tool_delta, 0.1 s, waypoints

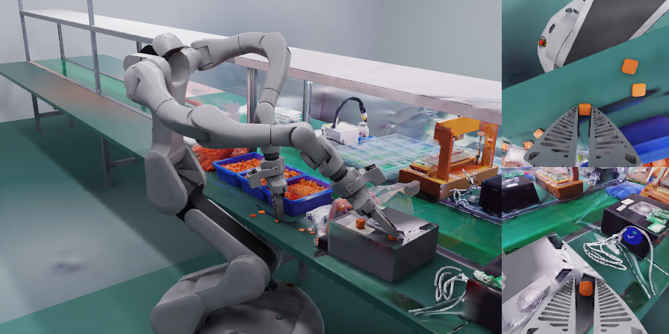R 419 718 1422, 68 73 -1, -1 0 -100, 31. L 105 853 1791, 14 99 3, -24 0 97, 20. Camera 869, 0 34 94, 100 0 0

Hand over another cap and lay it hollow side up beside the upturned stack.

R504499492500499500502 L501499489500500500498
